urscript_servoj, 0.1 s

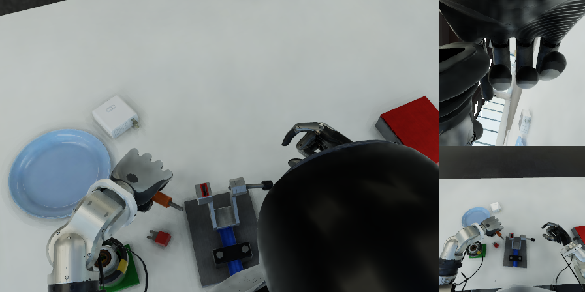R joints 10 -27 5 0 13 -16 25, 263 -102 114, 7 100 6, -100 7 0, 26, tips -5 -71 136, -6 -111 134, 5 -76 88, 19 -80 85, 30 -85 75. L joints -8 31 -4 -10 61 -38 -42, 279 115 55, 6 0 -100, 70 -72 4, 16, tips -1 81 133, -3 110 133, 7 79 84, 22 81 85, 36 82 77. Camera -32 94 714, 48 -14 -86, -27 -96 0
servoj([0.1779, -0.4682, 0.0813, 0.0060, 0.2339, -0.2879, 0.4399]) # right
rq_move(175) # right
set_thumb([-0.005, -0.071, 0.136]) # right
set_index([-0.006, -0.111, 0.134]) # right
set_middle([0.005, -0.076, 0.088]) # right
set_ring([0.019, -0.080, 0.085]) # right
set_little([0.030, -0.085, 0.075]) # right
servoj([-0.1334, 0.5332, -0.0670, -0.1814, 1.0682, -0.6590, -0.7264]) # left
rq_move(206) # left
set_thumb([-0.001, 0.081, 0.133]) # left
set_index([-0.003, 0.110, 0.133]) # left
set_middle([0.007, 0.079, 0.084]) # left
set_ring([0.022, 0.081, 0.085]) # left
set_little([0.036, 0.082, 0.077]) # left

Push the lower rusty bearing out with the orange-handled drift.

rq_move(164) # right
set_thumb([-0.005, -0.071, 0.135]) # right
set_index([-0.006, -0.110, 0.133]) # right
servoj([-0.1463, 0.5125, -0.1584, -0.1282, 1.3132, -0.6866, -0.5787]) # left
rq_move(255) # left
set_thumb([-0.001, 0.080, 0.133]) # left
